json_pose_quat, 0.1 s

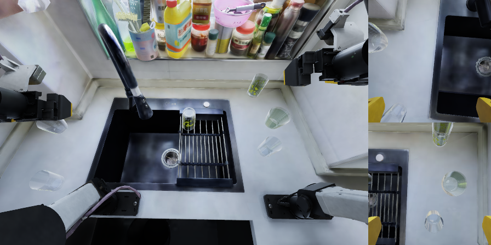R 270 -250 318, 49 2 -87, 4 -100 0, 94. L 201 423 258, 42 6 -91, 9 -100 -2, 84. Camera -20 59 584, 51 1 -86, 2 -100 0
{"right": {"position": [0.270, -0.250, 0.318], "rotation": [0.004, -0.968, -0.018, -0.251], "gripper": 0.094}, "left": {"position": [0.201, 0.423, 0.258], "rotation": [0.019, -0.976, -0.044, -0.214], "gripper": 0.084}}

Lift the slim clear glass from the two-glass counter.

{"left": {"position": [0.187, 0.431, 0.248], "rotation": [0.021, -0.973, -0.014, -0.229]}}
